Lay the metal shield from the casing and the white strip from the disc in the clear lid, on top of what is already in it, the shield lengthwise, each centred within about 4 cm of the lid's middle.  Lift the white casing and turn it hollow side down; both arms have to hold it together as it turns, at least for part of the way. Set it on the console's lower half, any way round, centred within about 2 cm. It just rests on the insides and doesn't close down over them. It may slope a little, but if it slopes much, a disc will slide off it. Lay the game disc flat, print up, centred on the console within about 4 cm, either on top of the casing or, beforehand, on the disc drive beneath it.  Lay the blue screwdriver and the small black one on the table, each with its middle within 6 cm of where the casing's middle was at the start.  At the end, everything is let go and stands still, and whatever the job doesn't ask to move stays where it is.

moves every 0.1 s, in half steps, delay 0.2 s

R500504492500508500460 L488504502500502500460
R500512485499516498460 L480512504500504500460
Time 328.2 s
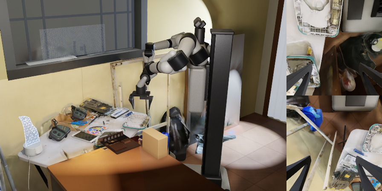C520 R509664765501600503485503401089e575600815 L497675672502600500599498486090e540588611

R497520470497530497460 L451524511500510500460
R500530460494540495465e494506495 L430534518500514500469
R501534456494542495481e494504495 L408544522501518502485
R493522458496542499494 L406550527503520501500e446542542
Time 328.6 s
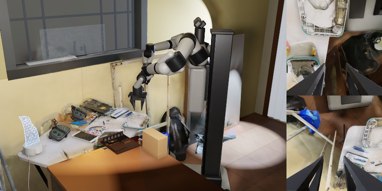C520 R509668759503600500467501406027e574602814 L488679673501600499598498481028e536591614

R485516459496542501500 L405550530502520499500e447544546
R498528454495540497500 L406546529502520499500
R503534455494542495500e486526490 L409542531503520501500
R503532455494542494500e482520489 L420548527502518499500
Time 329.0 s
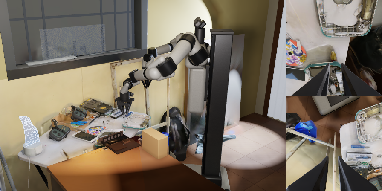C520 R506671751502600496440498420019e573606813 L467687677500600499595500468023e526600622

R491520459496540499500 L432554525501514497500
R482518464496542501500 L434552525502512499500
R498528454494540495500 L445556524502510499500
R505530450494540494500e472534477 L454562521501506497500
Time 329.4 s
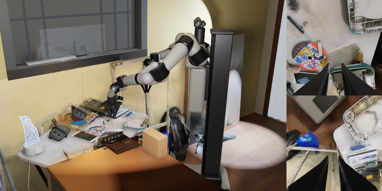C520 R505676743501600491419495441019e569612810 L450695681498600499591501459023e519609632

R503528451494542495500e468524477 L472552519
R489522457496542499500 L486540517
R481520458496542501500 L495520512
R495528451493542498500e462536466 L501510504
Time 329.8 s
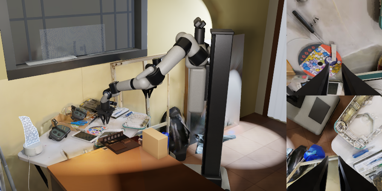C520 R506682734503599487407497463019e565619806 L443703682499600499590501457023e515615641

R498532448492542496500e460534460 L503506501
R491528452495544497500 L503506501
R488532443494546500500 L503506501
R494542435493544498500 L503506501
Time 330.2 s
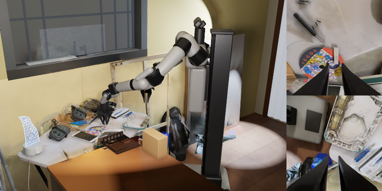C520 R503688725498598482400497498019e558629797 L442705683499600500590501457023e515616643

R500558427494534495500 L502506499
R500564425495526497500
R500552441497512497500
R505538461
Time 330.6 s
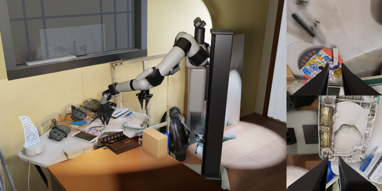C520 R500697712493598480403498523019e553641786 L442705683500600500590500457023e515617643

R503520484
R502508493
R504504499
R504504499
